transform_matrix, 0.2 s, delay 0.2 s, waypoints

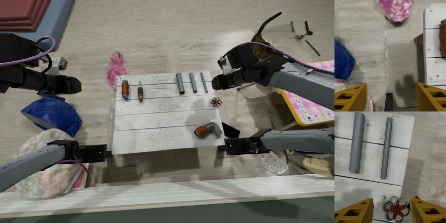R 296 -269 116, 42 9 -91, 21 -98 0, 37. L 255 385 182, 40 1 -92, 1 -100 -1, 50. Camera -24 14 615, 34 -4 -94, -5 -100 2
right matrix: 0.884 0.214 0.415 0.296 0.195 -0.977 0.087 -0.269 0.424 0.005 -0.906 0.116; gripper: 0.037
left matrix: 0.916 0.008 0.402 0.255 0.005 -1.000 0.009 0.385 0.402 -0.006 -0.916 0.182; gripper: 0.050

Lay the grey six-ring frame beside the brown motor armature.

right matrix: 0.827 0.428 0.364 0.219 0.396 -0.904 0.162 -0.302 0.398 0.010 -0.917 0.107; gripper: 0.038
left matrix: 0.914 0.006 0.407 0.254 0.003 -1.000 0.008 0.385 0.407 -0.007 -0.914 0.183; gripper: 0.051
